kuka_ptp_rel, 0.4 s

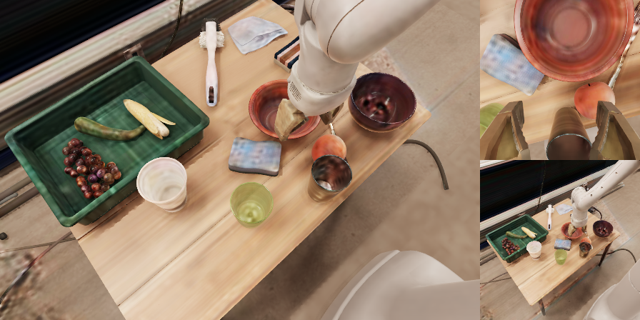R joints -1 29 48 110 -27 55 -96, 447 -35 125, 0 0 -100, -36 -93 0, 105. Camera 297 271 618, 33 -31 -89, -69 -72 -1

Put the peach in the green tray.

PTP_REL {A1 -3.41, A2 -1.28, A3 1.71, A4 4.03, A5 -0.28, A6 -2.27, A7 4.88}
GRIP(105.6)
